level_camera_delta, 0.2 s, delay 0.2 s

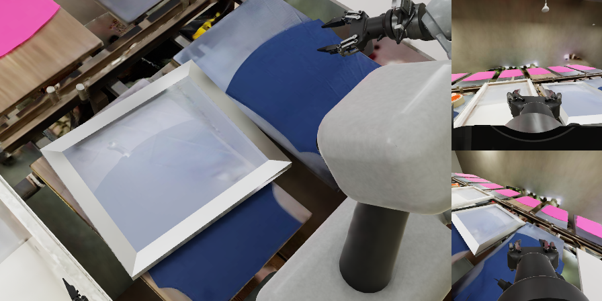R 238 1042 939, -75 58 30, 21 -22 95, 65. L -341 1031 304, -51 27 81, 85 0 53, 89. Camera 1266, 0 86 51, 100 0 0

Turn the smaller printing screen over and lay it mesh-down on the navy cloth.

R459527464519495491499
